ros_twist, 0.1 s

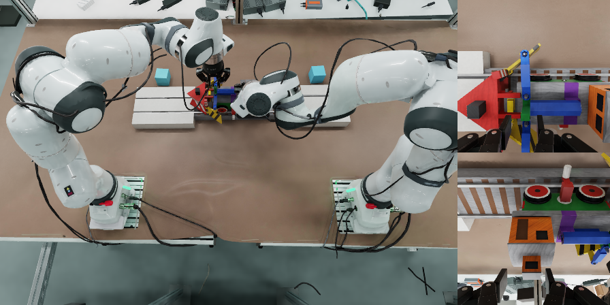R 399 -49 235, 70 1 -72, -1 100 0, 51. L 419 98 212, 0 0 -100, 1 -100 0, 34. Camera -248 14 1157, 36 2 -93, 1 -100 -2

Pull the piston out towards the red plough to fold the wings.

right_twist: {linear: {x: 0.012, y: 0.001, z: -0.013}, angular: {x: 0.00, y: 0.00, z: 0.00}}
right_gripper: {position: 0.050}
left_twist: {linear: {x: -0.001, y: 0.002, z: -0.022}, angular: {x: 0.00, y: 0.00, z: 0.00}}
left_gripper: {position: 0.034}
